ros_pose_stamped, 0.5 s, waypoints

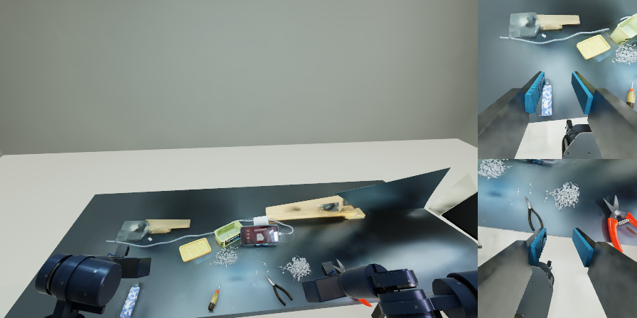R 516 -226 126, 47 11 -88, 21 -98 -1, 35. L 568 310 151, 61 0 -79, 0 -100 1, 35. Base. Head 0 30. Camera 145 -1 758, 87 0 -50, 0 -100 0
right_pose: {position: {x: 0.5161, y: -0.2261, z: 0.1262}, orientation: {x: -0.964, y: -0.099, z: -0.245, w: 0.032}}
right_gripper: {position: 0.0352}
left_pose: {position: {x: 0.5681, y: 0.3103, z: 0.1510}, orientation: {x: 0.947, y: 0.002, z: 0.320, w: 0.002}}
left_gripper: {position: 0.0352}
base: {forward: 0.0000, left: 0.0000, turn_left: 0.000}
head: {pan: 0.000, tilt: 0.524}

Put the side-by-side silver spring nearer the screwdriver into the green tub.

right_pose: {position: {x: 0.5160, y: -0.2260, z: 0.1262}, orientation: {x: -0.964, y: -0.099, z: -0.246, w: 0.032}}
right_gripper: {position: 0.0341}
left_pose: {position: {x: 0.5682, y: 0.3102, z: 0.1512}, orientation: {x: 0.947, y: 0.003, z: 0.320, w: 0.002}}
left_gripper: {position: 0.0347}
base: {forward: 0.0243, left: -0.0044, turn_left: -0.010}
